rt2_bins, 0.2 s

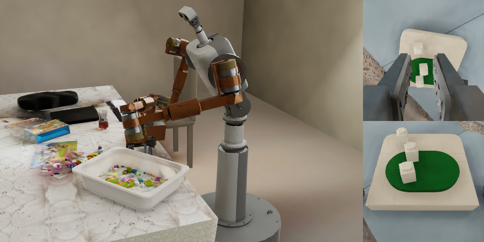R 497 -5 21, -1 82 -57, 100 1 0, 78. L 482 45 64, 8 -10 -99, 98 18 6, 13. Base. Camera 725 1808 871, -22 -91 -34, -97 23 0

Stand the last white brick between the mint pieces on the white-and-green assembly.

0 128 128 128 128 128 128 0 128 128 128 128 128 128 213 128 128 128
